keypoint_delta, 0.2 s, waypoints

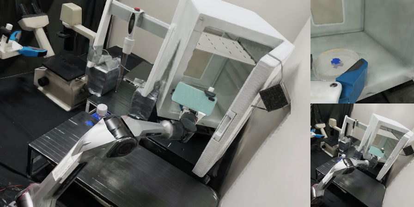R 334 545 889, 38 17 91, 92 1 -39, 91. Camera 631, 16 54 83, 96 -29 0

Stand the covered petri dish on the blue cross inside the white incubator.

R500501500480501509521499491
